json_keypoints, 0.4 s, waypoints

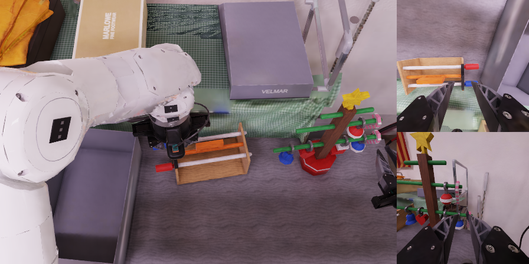R 384 -378 35, 94 30 -14, 30 -95 0, 23. L 410 62 38, 1 2 -100, -17 99 2, 44. Camera 24 3 876, 44 0 -90, 1 -100 0
{"right": {"points": [271.0, -413.8, 51.4, 377.9, -357.6, 35.1, 390.8, -398.5, 35.2]}, "left": {"points": [408.8, 59.5, 157.5, 404.6, 93.4, 38.1, 415.4, 30.3, 36.9]}}

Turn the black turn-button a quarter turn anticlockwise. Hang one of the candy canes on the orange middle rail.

{"right": {"points": [281.6, -409.5, 33.9, 395.2, -368.9, 16.7, 402.2, -410.6, 16.8]}, "left": {"points": [408.8, 59.6, 157.6, 404.6, 93.6, 38.1, 415.5, 30.1, 37.1]}}
